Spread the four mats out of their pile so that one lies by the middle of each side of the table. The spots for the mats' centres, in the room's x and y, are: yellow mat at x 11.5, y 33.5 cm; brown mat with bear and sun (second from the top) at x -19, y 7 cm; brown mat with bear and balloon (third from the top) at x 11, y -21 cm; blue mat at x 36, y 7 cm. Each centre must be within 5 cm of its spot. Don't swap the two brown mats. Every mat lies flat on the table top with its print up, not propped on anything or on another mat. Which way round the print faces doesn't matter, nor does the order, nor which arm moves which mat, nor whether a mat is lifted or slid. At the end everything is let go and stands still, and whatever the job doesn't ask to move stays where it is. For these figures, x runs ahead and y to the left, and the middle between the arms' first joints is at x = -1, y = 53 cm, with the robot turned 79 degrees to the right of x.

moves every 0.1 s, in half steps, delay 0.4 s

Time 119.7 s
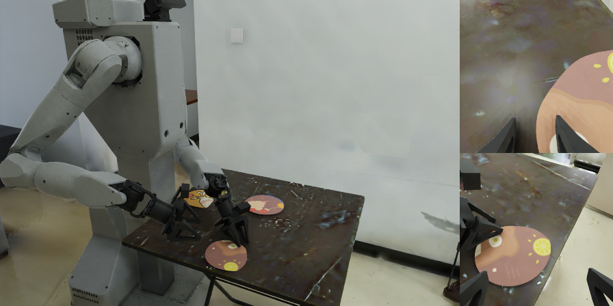C520 R478638465585553506507500400089e335612511 L509668488542570442420498440035e441632619

L510464503
L514486503
L505502502
L501504502
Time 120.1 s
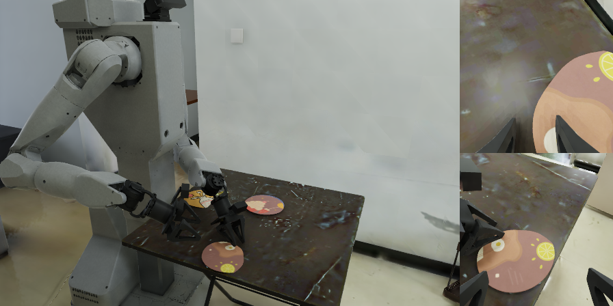C520 R478638465585553506507500400089e335612511 L506664487539571441419495441035e442632619

hold
hold
L503496520502510499500
L506488540501522497500
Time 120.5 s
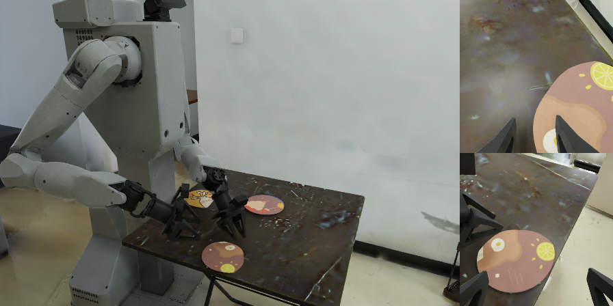C520 R478638465585553506507500400089e335612511 L508661487539570440419496442035e447632623

L522484583501540491500
L533484613500552489500
L538482644500568487500e691420705
L538480672499584485500e713380730
L536480700499602485500e722344748
L541482721500608483500e710324746
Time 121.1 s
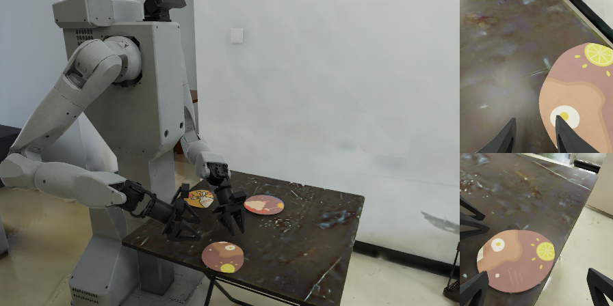C520 R478638465585553506507500400089e335612511 L509660496530570435410498456035e456630633

L544486718503600484500e686328726
L548492745504610482500e671312725
L541494726505598483500e640330694
L544496752506610483500e625320688
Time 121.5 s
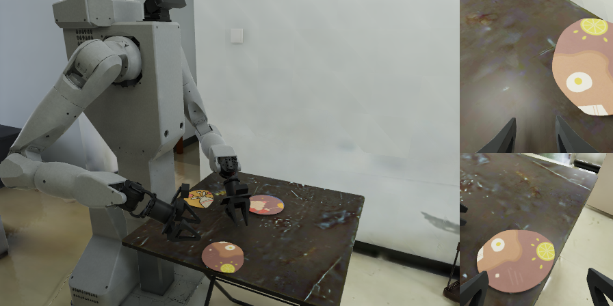C520 R478638465585553506507500400089e335612511 L510659506516567427402500479035e472623650

L548504774508622480500e608320677
L551510794507630478500e591328660
L555518799509630478500e572344638
L561530797510624475500e554366612
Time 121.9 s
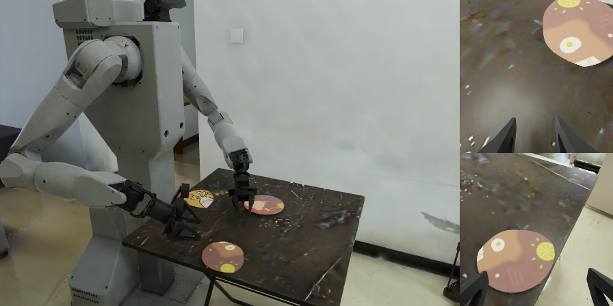C520 R478638465585553506507500400089e335612511 L513658520498564423400506508035e486611667

L558530756511602479500e537398582
L550528699511574483500e523430556
L536528615507540489500e511466524
L518528532500508496500
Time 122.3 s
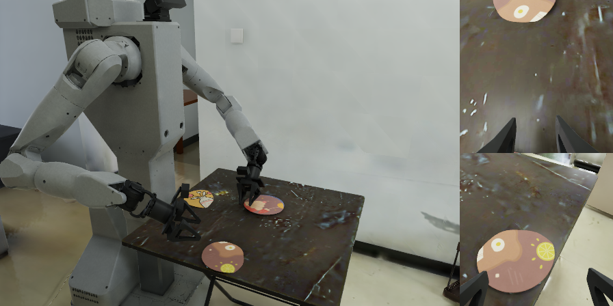C520 R478638465585553506507500400089e335612511 L516660552461565434422515561035e497595683

L494512483
L481506484
L490502495
L497498499
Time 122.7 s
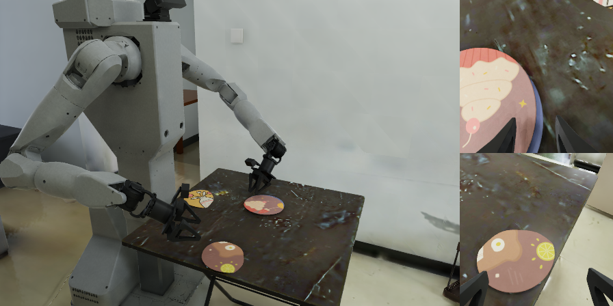C520 R478638465585553506507500400089e335612511 L525665575453572448440517578035e500586690

hold
hold
hold
hold
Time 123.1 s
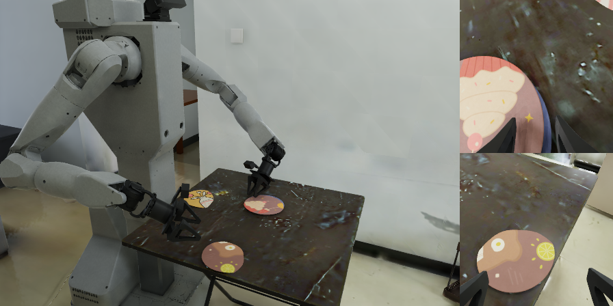C520 R478638465585553506507500400089e335612511 L522666572451570448441517579035e500588689

L497506499
L499510496
L499512496
L500514500
L497514499
L495512498
L500502494
